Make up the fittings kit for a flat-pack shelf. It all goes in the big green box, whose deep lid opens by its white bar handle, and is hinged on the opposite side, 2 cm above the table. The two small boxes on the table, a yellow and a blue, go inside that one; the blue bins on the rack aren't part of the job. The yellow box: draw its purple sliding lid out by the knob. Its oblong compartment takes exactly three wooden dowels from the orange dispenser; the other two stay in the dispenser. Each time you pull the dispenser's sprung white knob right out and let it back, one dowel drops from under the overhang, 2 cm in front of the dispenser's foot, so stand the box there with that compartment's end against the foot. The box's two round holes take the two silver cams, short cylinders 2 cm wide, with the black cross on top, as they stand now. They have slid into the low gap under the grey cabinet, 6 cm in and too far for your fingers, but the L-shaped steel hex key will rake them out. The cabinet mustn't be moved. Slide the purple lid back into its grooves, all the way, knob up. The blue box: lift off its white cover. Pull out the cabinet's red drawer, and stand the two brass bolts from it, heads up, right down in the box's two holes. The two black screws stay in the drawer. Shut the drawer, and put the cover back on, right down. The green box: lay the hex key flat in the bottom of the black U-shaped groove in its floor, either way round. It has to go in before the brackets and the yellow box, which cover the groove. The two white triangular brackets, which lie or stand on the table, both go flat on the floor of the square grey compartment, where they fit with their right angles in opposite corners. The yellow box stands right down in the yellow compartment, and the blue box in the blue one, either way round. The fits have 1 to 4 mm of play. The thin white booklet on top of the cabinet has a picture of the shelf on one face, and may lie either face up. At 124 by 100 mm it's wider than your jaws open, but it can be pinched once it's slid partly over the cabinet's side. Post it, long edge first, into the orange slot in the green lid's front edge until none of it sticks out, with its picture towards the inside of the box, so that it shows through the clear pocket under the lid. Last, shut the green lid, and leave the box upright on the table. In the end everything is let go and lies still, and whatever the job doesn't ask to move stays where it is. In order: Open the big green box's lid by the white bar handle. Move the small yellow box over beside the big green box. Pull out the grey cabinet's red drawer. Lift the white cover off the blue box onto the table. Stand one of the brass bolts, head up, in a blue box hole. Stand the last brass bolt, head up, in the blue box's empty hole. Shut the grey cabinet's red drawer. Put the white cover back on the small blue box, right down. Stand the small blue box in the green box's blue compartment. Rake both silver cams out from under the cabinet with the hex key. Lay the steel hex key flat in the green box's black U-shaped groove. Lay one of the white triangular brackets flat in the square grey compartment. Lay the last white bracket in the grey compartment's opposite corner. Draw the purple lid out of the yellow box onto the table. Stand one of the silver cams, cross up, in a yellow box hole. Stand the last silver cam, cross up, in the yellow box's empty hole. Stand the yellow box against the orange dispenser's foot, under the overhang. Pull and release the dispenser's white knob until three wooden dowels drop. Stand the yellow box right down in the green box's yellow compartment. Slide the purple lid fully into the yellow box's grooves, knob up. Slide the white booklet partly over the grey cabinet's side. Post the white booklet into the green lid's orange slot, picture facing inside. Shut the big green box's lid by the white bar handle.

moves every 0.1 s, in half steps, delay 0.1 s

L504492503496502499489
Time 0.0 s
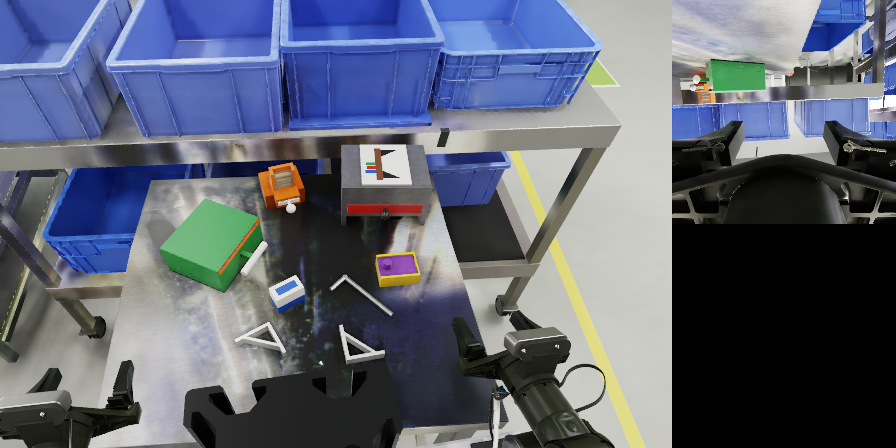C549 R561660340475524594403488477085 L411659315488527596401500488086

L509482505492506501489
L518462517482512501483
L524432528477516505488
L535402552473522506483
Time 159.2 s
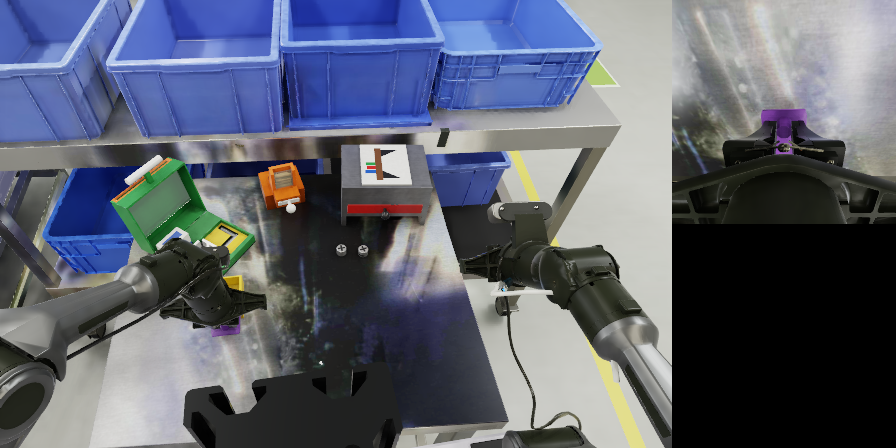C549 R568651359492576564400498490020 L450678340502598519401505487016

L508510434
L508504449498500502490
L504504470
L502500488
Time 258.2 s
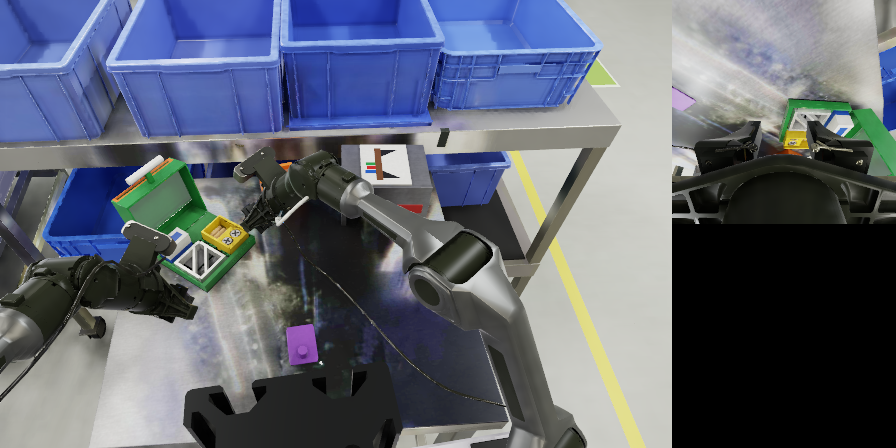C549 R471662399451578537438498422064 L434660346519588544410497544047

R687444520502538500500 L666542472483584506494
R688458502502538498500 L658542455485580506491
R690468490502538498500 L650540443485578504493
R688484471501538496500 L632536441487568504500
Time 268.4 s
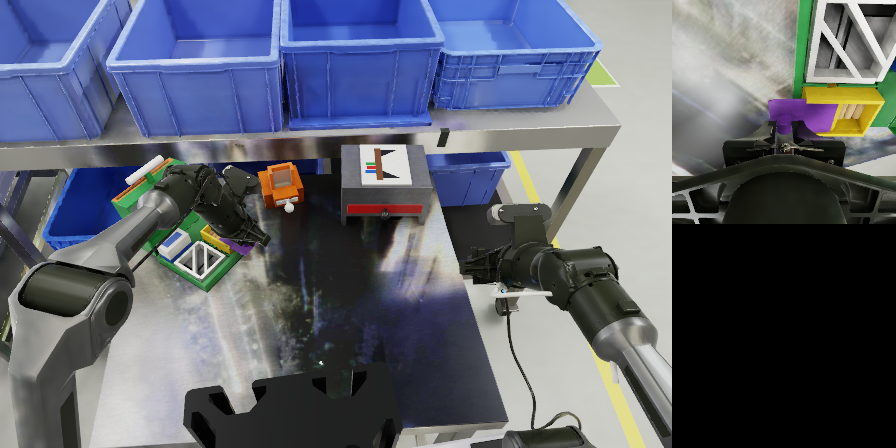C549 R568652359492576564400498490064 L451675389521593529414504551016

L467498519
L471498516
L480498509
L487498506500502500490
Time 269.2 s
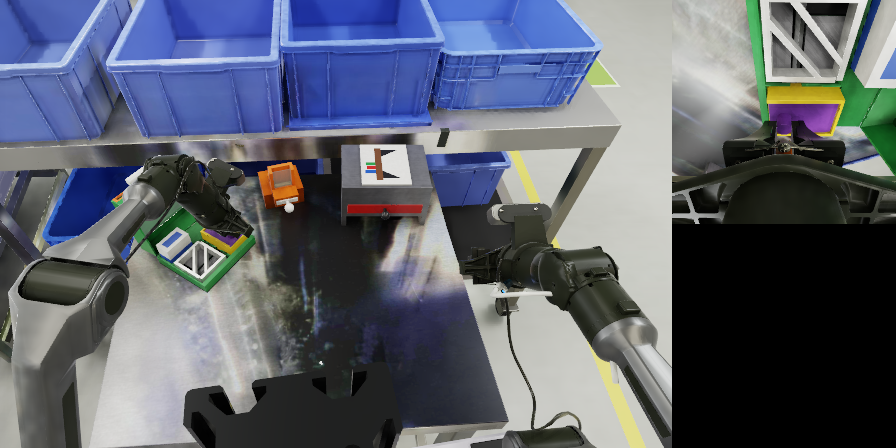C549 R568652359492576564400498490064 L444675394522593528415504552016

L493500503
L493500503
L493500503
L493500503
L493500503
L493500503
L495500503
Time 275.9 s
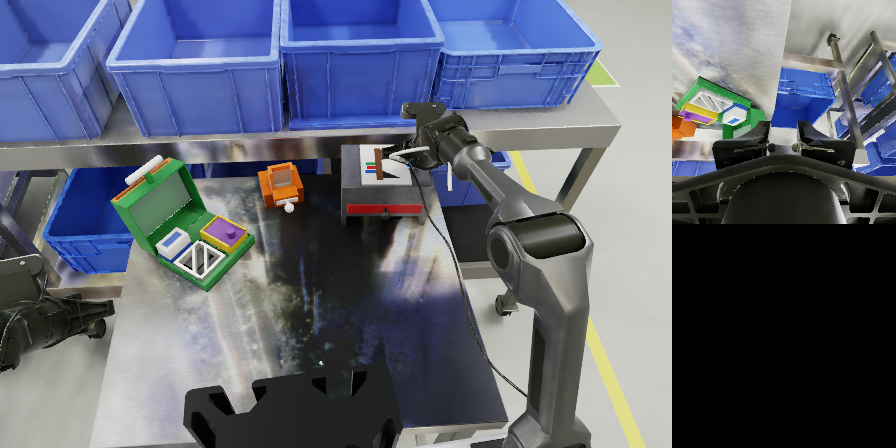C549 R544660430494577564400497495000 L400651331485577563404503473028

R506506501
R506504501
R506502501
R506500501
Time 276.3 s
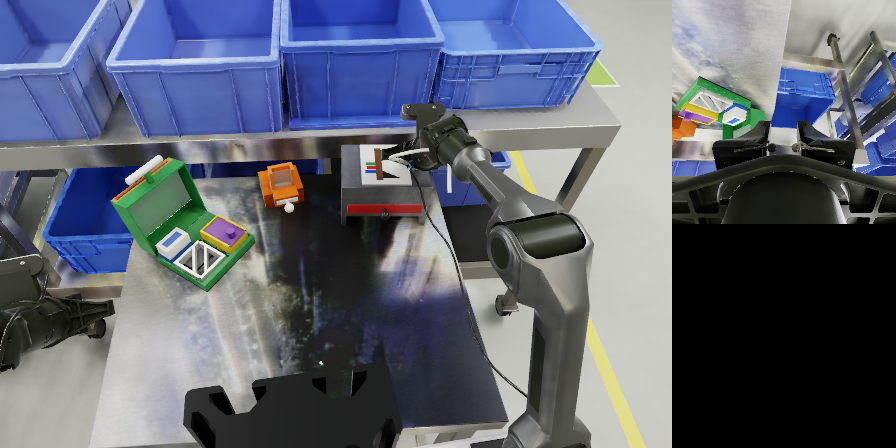C549 R544660430495576565400497495000 L400651331485577563404503473028

R504500501
hold
hold
R486500498
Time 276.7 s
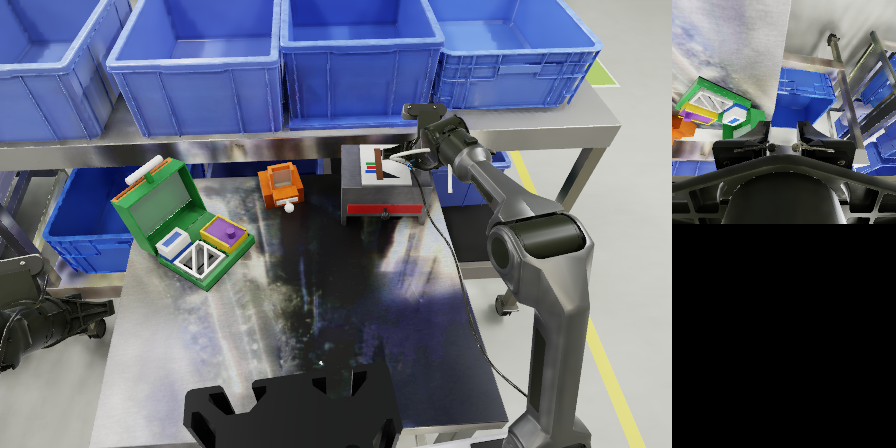C549 R545660430495576565400497495000 L400651331485577563404503473028

R474500498
R460500498
R450498497
R444498496
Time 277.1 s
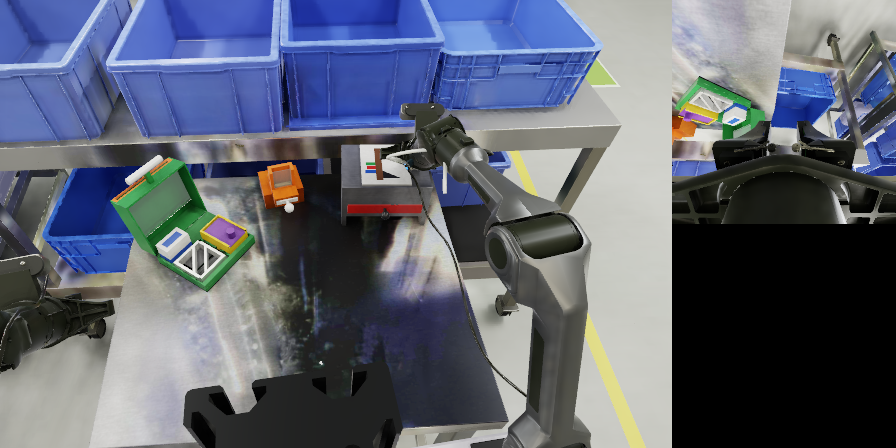C549 R544660430496576565400497496000 L400651331485577563404503473028

R444498496
R446498496
R446496496
R446496496
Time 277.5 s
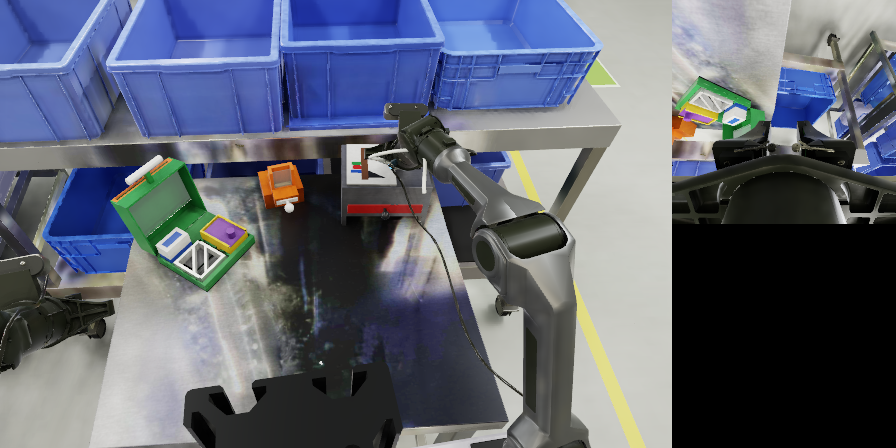C549 R535660430495576565400497496000 L400651331485577563404503473028

R448496496
R452498495
R454500495
R468498495
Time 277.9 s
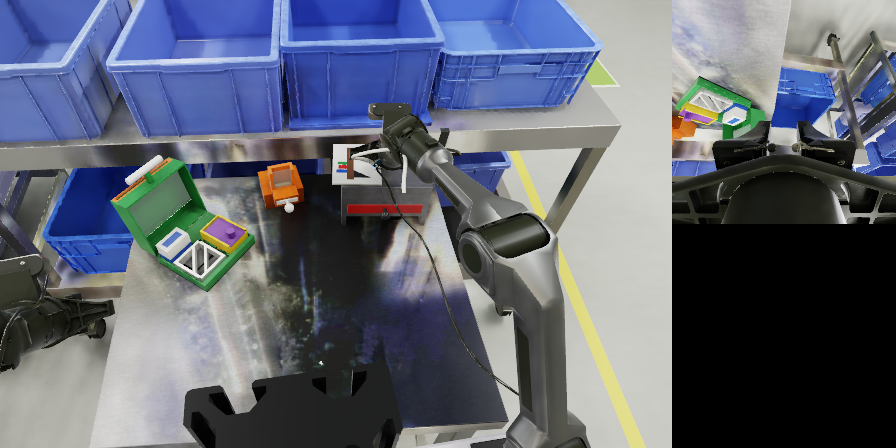C549 R528660430495576565400497496000 L400651331485577563404503473028

R481500495
R489500494
R491500495
R491500495
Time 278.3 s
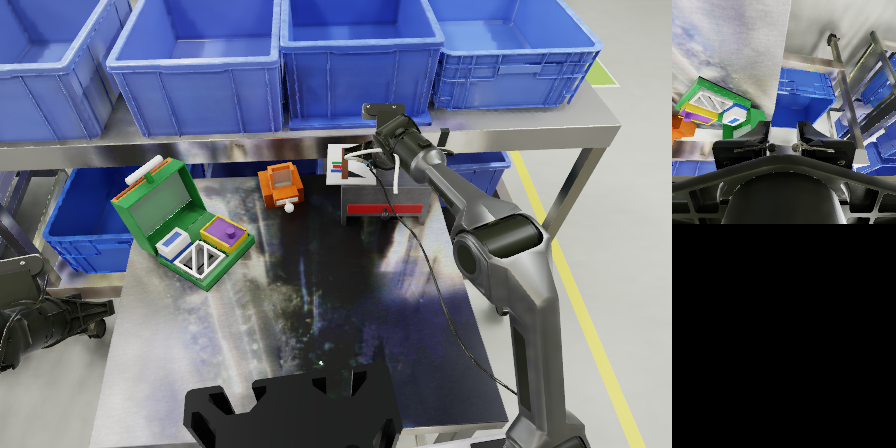C549 R526660430495576565400497496000 L400651331485577563404503473028

R491498495
R492500497
R494498497
hold
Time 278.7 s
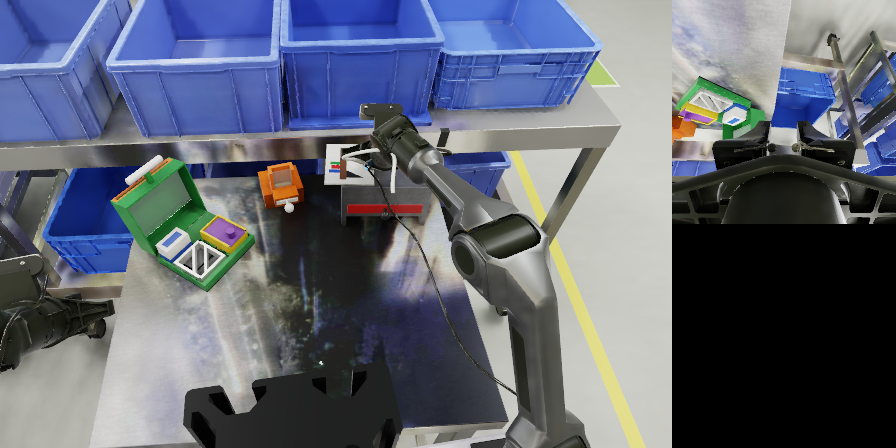C549 R525660430495576565400498496000 L400651331485577563404503473028

hold
hold
hold
R508482499 L508492517507500497500
R514466500 L513484534511500492500
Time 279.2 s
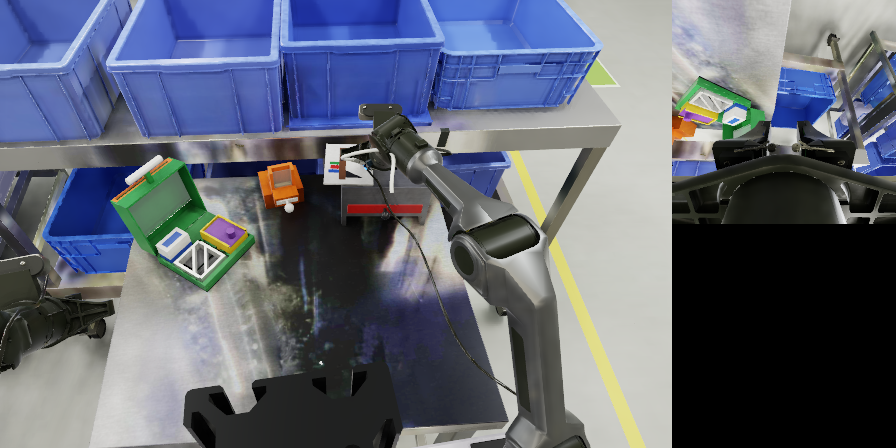C549 R525660429496576565400498496000 L400651331485577563404503473028

R530454486 L528466573523498483500
R543444472500498502500 L541448603534496475500
R571440442498498502500 L565430635546492462505
R595442419496496501500 L580418655553490453505
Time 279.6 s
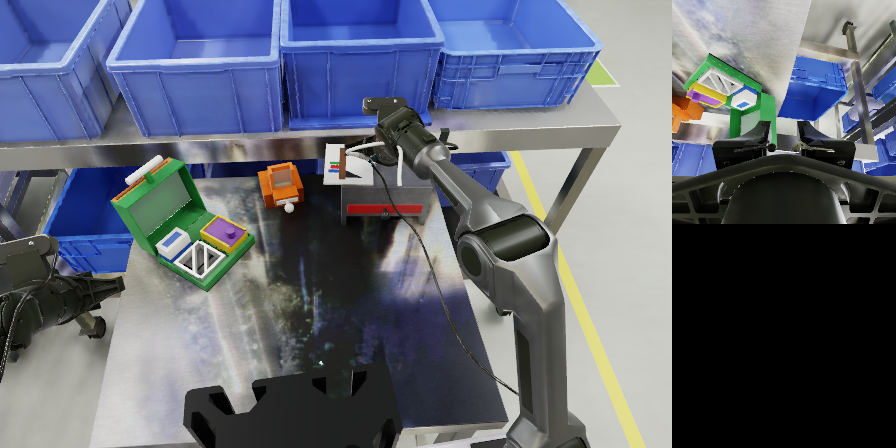C549 R527656427495577564400498495000 L403649339489573568404510474028

R609454389496496501500 L601412663555490443500
R612462373498494502500 L614406660556492438500
R604482358497494504500 L627410650555494431500
R597500351497496504500 L634410643553494429500
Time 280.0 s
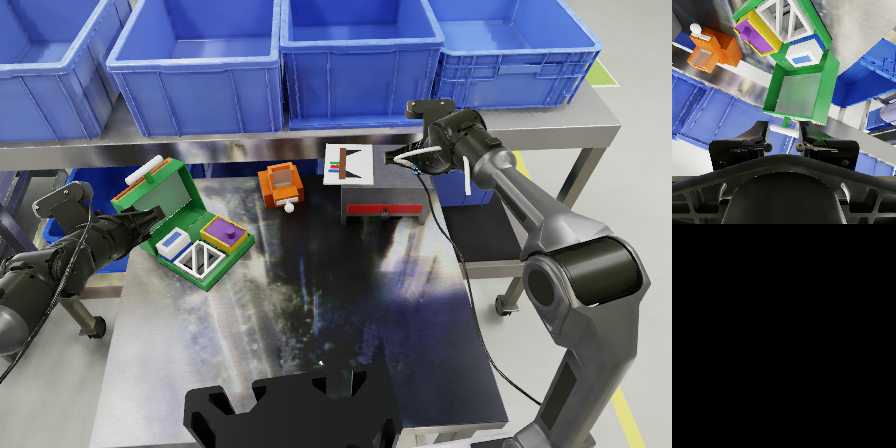C549 R546645407494579561400498493000 L422641370504553585414545476032

R583524349 L644424633549494426500
R573542351497498504500 L650430623548496424500
R556548367 L656448608546496424500
R546550381502498502500 L660458594544498422500
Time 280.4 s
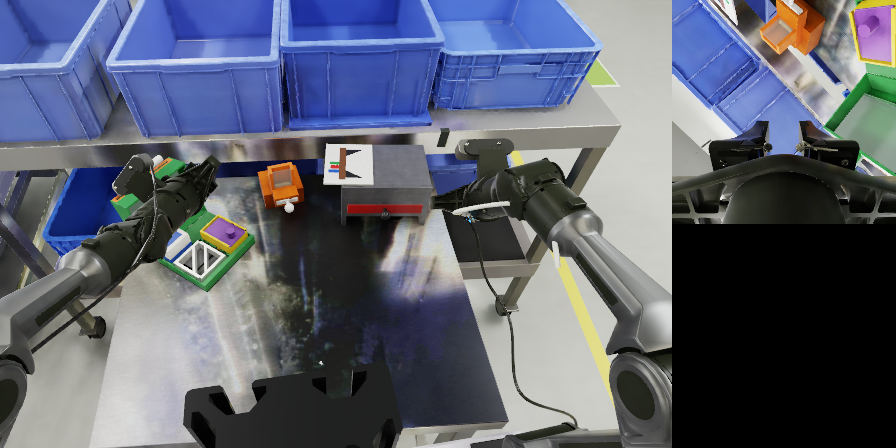C549 R560645379493579561400497491000 L449640394517532593439577485032

R532544406 L657470570541500425500
R525542425504500503500 L654472551539500425500
R515538452 L637484530532500432500
R510534471500500502500 L621492516527500439500
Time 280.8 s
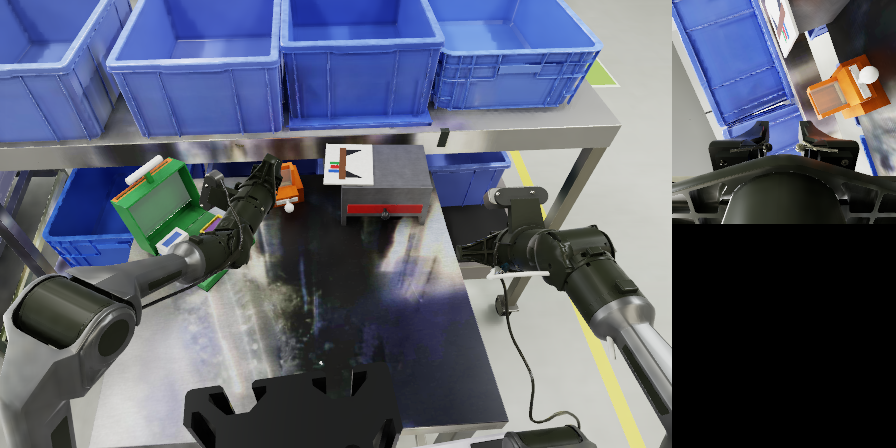C549 R566647363492577564401498490000 L474648408522515596467594493032

R503530492 L594496504521500451500
R499528504 L577492499521498457500
R496528512495502505500 L553468496519498466500
R496526514493502505500 L537446495520498473500
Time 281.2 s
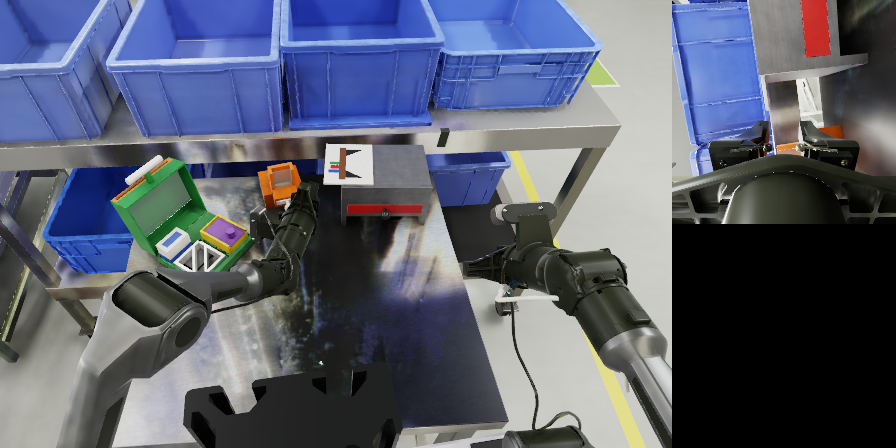C549 R568648358493575566401500489000 L494667410523509597492599493032

R496526514493502505500 L521418497521500479500
R496526514493502505500 L510400498523500483500
R496524512493502503500 L509400497520500487500
R497520508 L509400497520500491500
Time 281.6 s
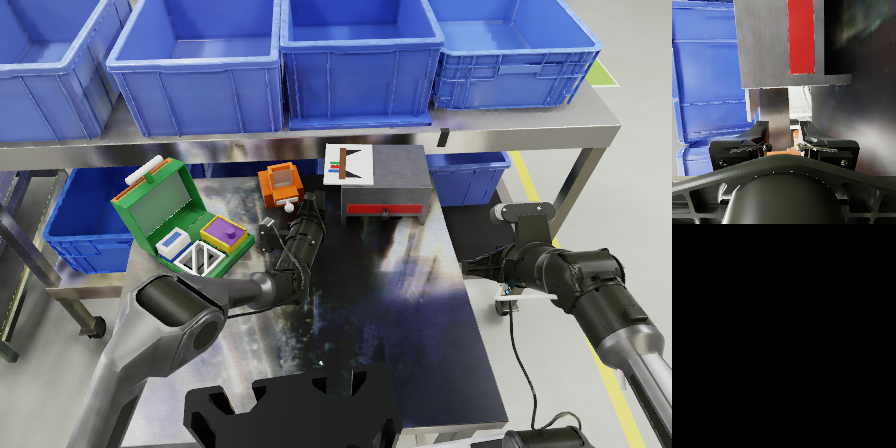C549 R568650358492575565401498490000 L497670410522507597499600494032

R499512504 L509400495520502491500
R500504502 L509400495522502491500
L507408497519502493500
L507424497515502494500
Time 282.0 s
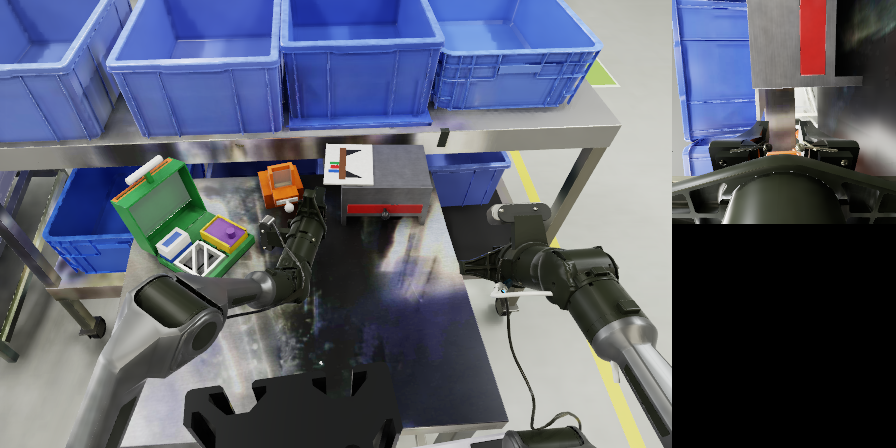C549 R568652359492576564401498490000 L497666410522503598501600497032

L505452497509502497500
L504478499
hold
L502504500
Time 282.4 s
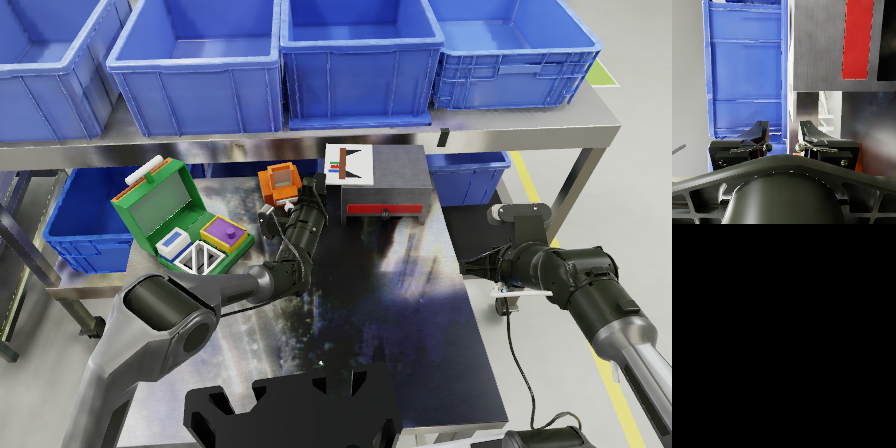C549 R568652359492576564401498490000 L498657410522497598503600502032

hold
L500504500
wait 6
L501514506
L502522514500500500500
L505518531
L505510545500498498500
L505506545
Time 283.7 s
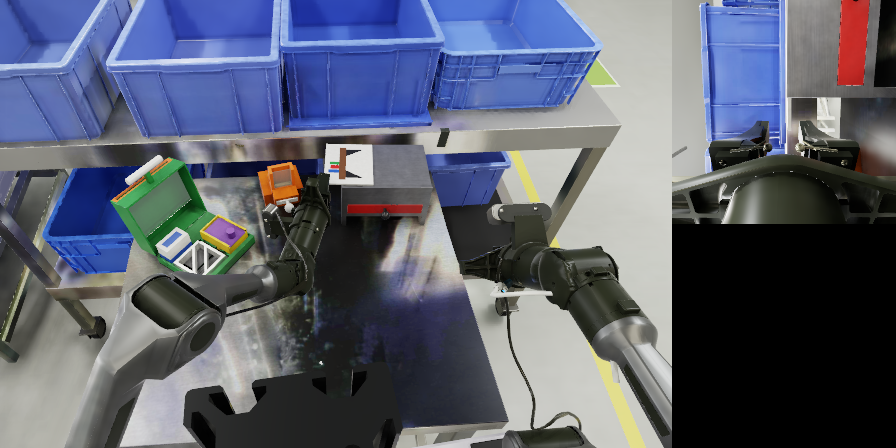C549 R568652359492576564401498490000 L500659413523497597503600503032

L500506540
L492510527498498502480
L489508517498498500480
L489506508498496500489
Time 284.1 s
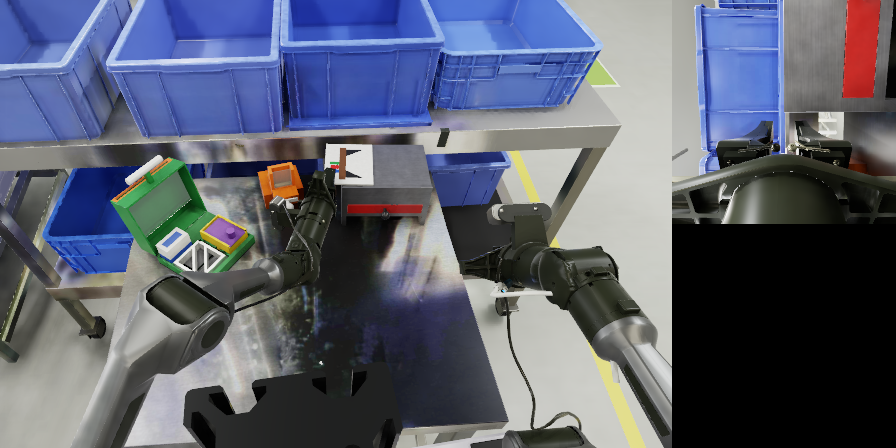C549 R568652359492576564401498490000 L502660418524496597502600503018

L489502506
L489500504
L489500506
L491500505
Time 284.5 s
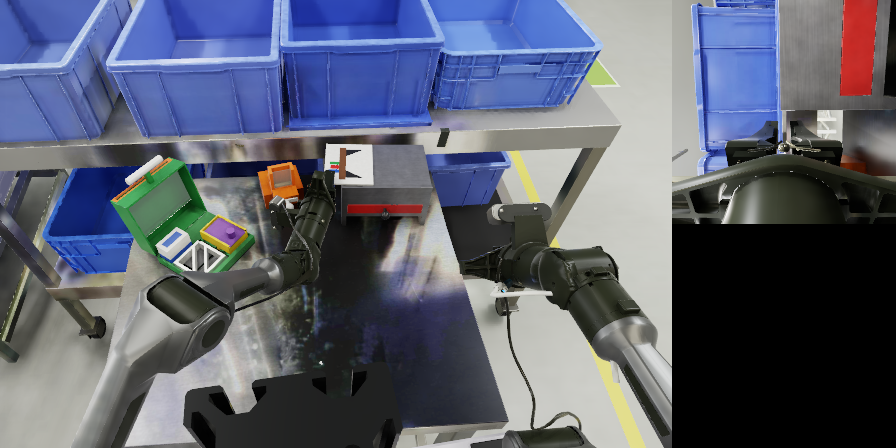C549 R568652359492576564401498490000 L502660418524496597502600503012

L493500503
L496502501
L498502502498500500488
L500500500500500500487
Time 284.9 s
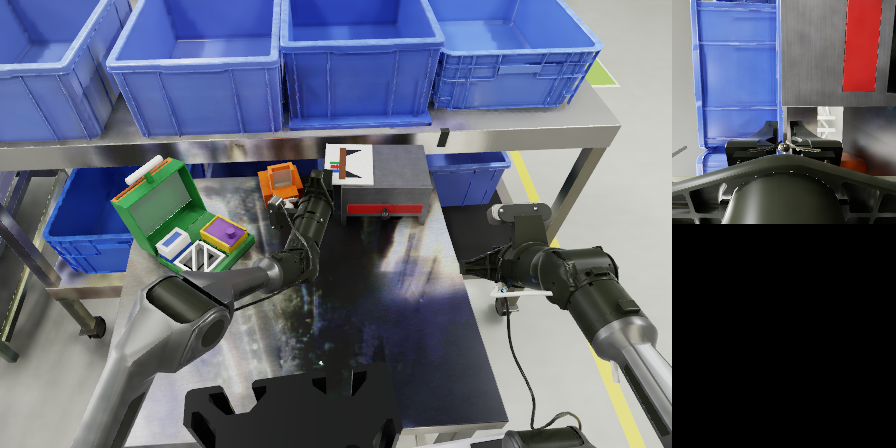C549 R568652359492576564401498490000 L501660419522497597503600503008

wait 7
L496484497
L495468495
L476442482504500503496
L460418472506498503496
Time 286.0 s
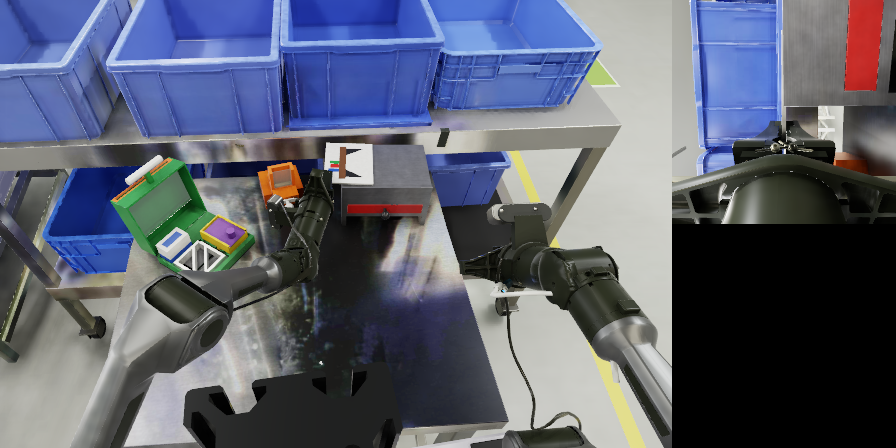C549 R568652359492576564401498490000 L501659418522497597502600502004

L432392454511498506496
L416374439517498509496
L402352451530498515496
L395336472542498516496
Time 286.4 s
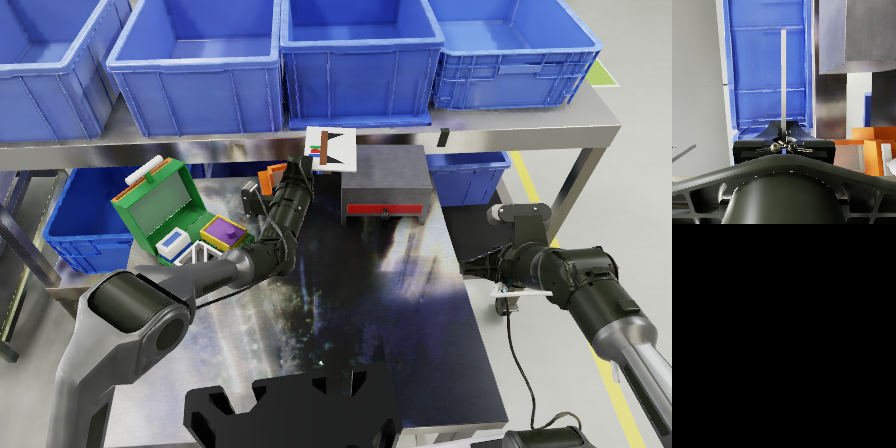C549 R568652359492576564401498490000 L490642412521493597498600507004

L391330502553498524496
L390330522558500529496
L387338526561498539496
L383338523562498548496
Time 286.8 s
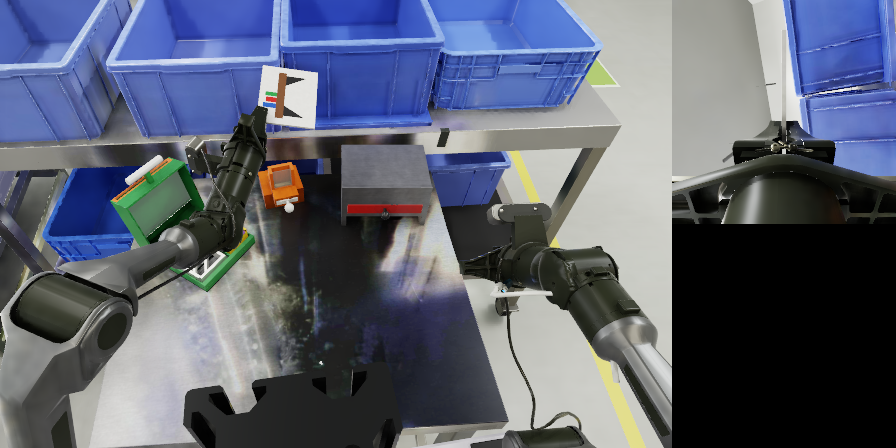C549 R568652359492576564401498490000 L470615415523470593484593534004

L381352509559494555496
L381368501552492558496
L380400492541490563496
L378420492533486564496
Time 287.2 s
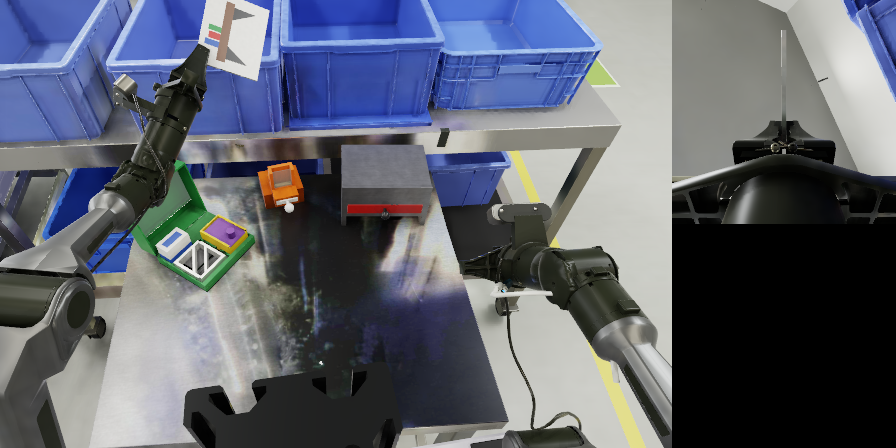C549 R568652359492576564401498490000 L448590419534451580455566560004

L372450491521480566496
L365470494515476565496
L351516496499472564496
L340548499487470561496
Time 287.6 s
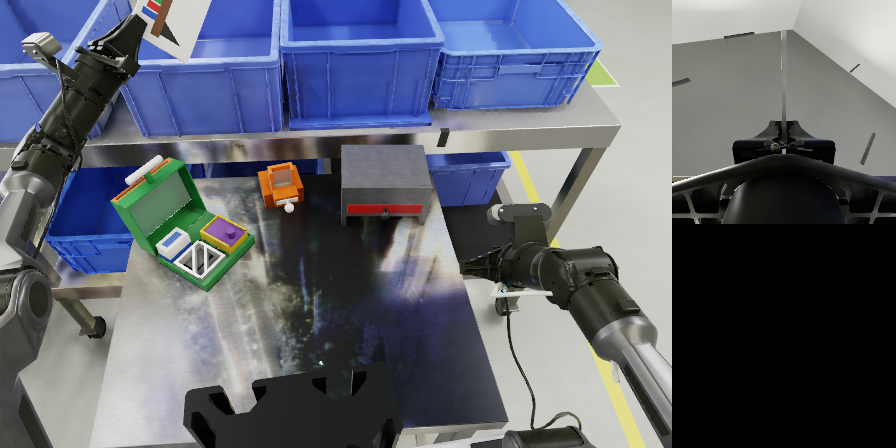C549 R568652359492576564401498490000 L425579417549456575428528563004

L348600500469474544496
L363632498459478528496
L392644494456484508496
L415642489456486496496
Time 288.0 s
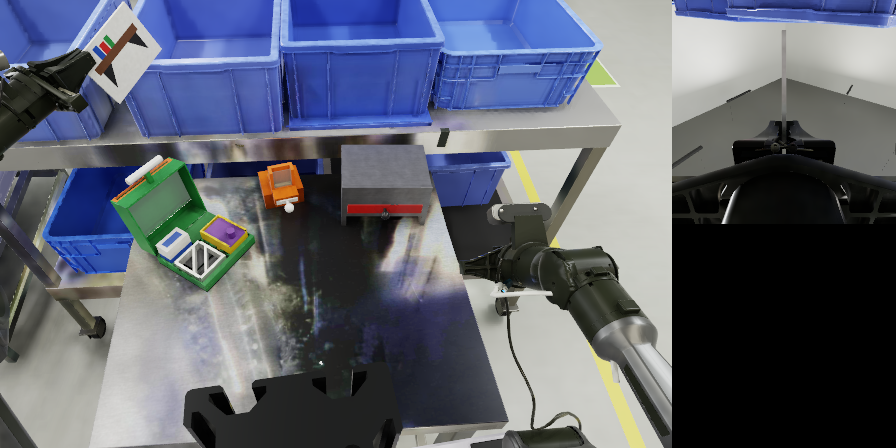C549 R568652359492576564401498490000 L402595412553486583416507554004

L444622482463492492496
L463604474466496495496
L477580478477498495496
L480564487483496493496
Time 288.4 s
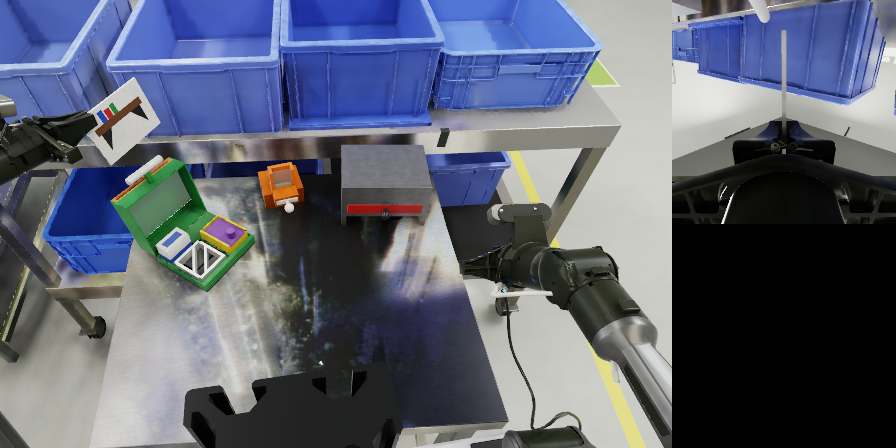C549 R568652359492576564401498490000 L398617404557509582418512556004

L482546497491492491496
L483536506496490489496
L480518513500486486496
L479504517502486484496
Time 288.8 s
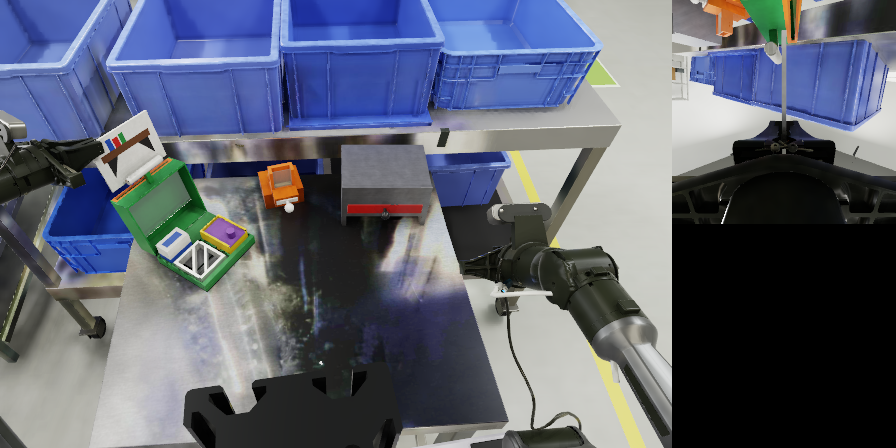C549 R568652359492576564401498490000 L399626400560518578420512559004

L479496519503486482496
L479494521503484482496
L479494521503484480496
L479494521503484480496
